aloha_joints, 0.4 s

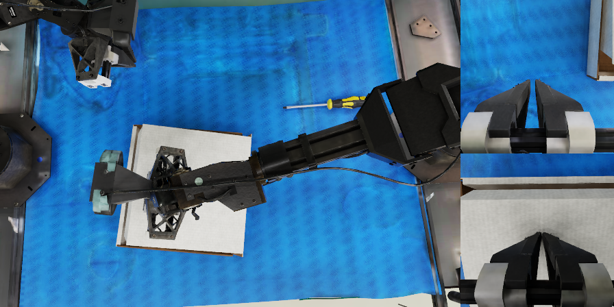R joints 13 38 -27 -10 59 24, -101 126 98, 8 39 -92, 99 -14 2, 0. L joints 35 -14 35 -19 51 52, 150 165 145, -2 -41 -91, -99 13 -3, 0. Camera -170 -7 771, 20 -1 -98, -6 -100 0
[0.615, -0.240, 0.615, -0.336, 0.891, 0.916, 0.00, 0.224, 0.662, -0.475, -0.177, 1.021, 0.421, 0.00]

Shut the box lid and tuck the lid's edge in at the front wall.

[0.617, -0.216, 0.631, -0.337, 0.900, 0.926, 0.00, 0.227, 0.651, -0.489, -0.176, 1.016, 0.421, 0.00]
